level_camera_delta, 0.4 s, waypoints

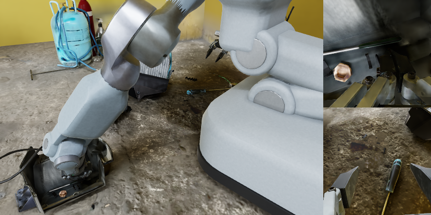R 270 475 1293, -57 68 -45, -62 0 78, 70. L -284 666 607, -14 90 42, 95 0 31, 2. Camera 690, 0 52 85, 100 0 0

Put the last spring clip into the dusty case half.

R500500500 L499500502500500500511
